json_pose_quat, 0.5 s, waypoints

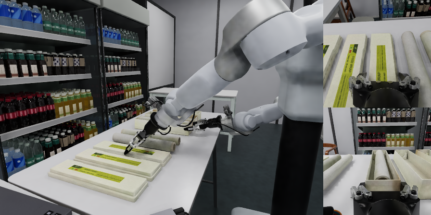R 478 -72 32, 96 -4 -26, -4 -100 0, 79. L 624 257 22, 66 0 -75, -5 -100 -4, 86. Camera 250 886 353, 35 -91 -21, -93 -36 -1
{"right": {"position": [0.478, -0.072, 0.032], "rotation": [0.012, 0.794, -0.014, 0.607], "gripper": 0.079}, "left": {"position": [0.624, 0.257, 0.022], "rotation": [0.009, -0.935, 0.030, -0.353], "gripper": 0.086}}

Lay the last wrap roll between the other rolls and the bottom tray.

{"right": {"gripper": 0.039}, "left": {"position": [0.621, 0.190, 0.084], "rotation": [0.006, -0.935, 0.028, -0.353], "gripper": 0.053}}
